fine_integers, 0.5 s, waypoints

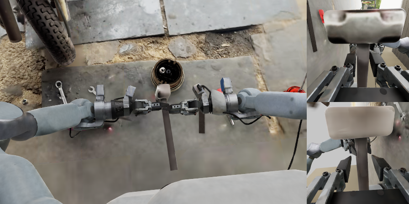R 339 -10 234, 1 100 -8, 0 -8 -100, 42. L 355 -10 232, 0 -100 -9, 0 -9 100, 24. Camera 110 57 1192, 26 -3 -96, -10 -99 0
33924,-998,23385,-16488,49,-55,4249,35543,-1038,23212,16596,-60,10,2380

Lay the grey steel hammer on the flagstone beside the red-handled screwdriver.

33870,-552,23265,-16528,61,-65,0,35552,-1020,23256,16594,-64,9,0
